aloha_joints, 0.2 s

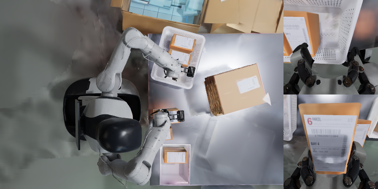R joints 66 -95 -44 -105 107 42 21, 355 13 297, 25 1 -97, 6 -100 0, 91. L joints -32 -27 37 -106 -16 24 -57, 432 309 210, 21 -4 -98, -21 -98 -1, 98. Camera 185 220 2000, 0 -3 -100, 100 -1 0
[-0.564, -0.477, 0.646, -1.846, -0.286, 0.417, -0.994, 0.81, 1.160, -1.657, -0.759, -1.835, 1.874, 0.741, 0.366, 0.76]

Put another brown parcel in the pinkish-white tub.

[-0.512, -0.518, 0.581, -1.894, -0.323, 0.534, -0.978, 0.81, 1.205, -1.588, -0.807, -1.893, 1.819, 0.710, 0.397, 0.42]
